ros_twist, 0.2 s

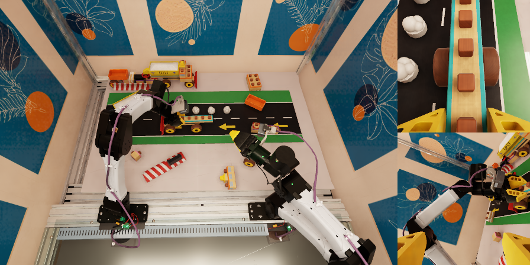R 204 -129 274, 69 73 2, 28 -24 -93, 65. L 410 67 75, 2 -71 -71, -100 -2 -1, 31. Camera -166 -1 943, 50 -1 -87, -1 -100 0

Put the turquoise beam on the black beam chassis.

right_twist: {linear: {x: 0.000, y: 0.000, z: 0.000}, angular: {x: 0.00, y: 0.00, z: 0.00}}
right_gripper: {position: 0.065}
left_twist: {linear: {x: 0.000, y: 0.024, z: 0.002}, angular: {x: 0.00, y: 0.00, z: 0.00}}
left_gripper: {position: 0.000}
